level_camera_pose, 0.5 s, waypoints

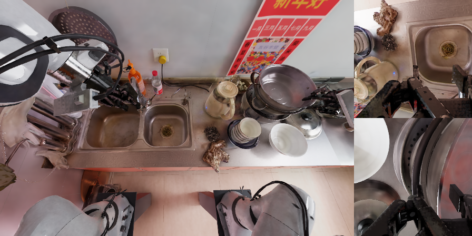R 639 551 336, -27 90 35, -52 -44 73, 42. L -149 407 227, 43 90 -4, -90 43 5, 51. Camera 825, 2 91 42, 100 -2 0
R660638334473590535448456573042 L463602307543590496410543505051

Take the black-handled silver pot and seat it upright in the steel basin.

R663627330473590535448456573042 L463602307544590496410544505050
